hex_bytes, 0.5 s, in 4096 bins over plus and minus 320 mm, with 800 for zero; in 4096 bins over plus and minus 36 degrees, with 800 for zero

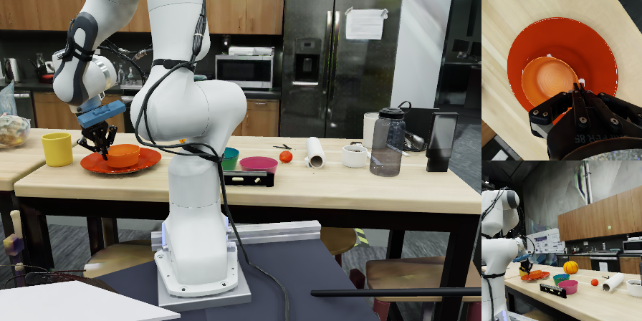R -428 398 1212, 19 97 17, -71 25 -65, 5. Camera 443, 0 32 95, 100 0 0

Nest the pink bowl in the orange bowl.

8227DE6EF7F97F47FD8E1
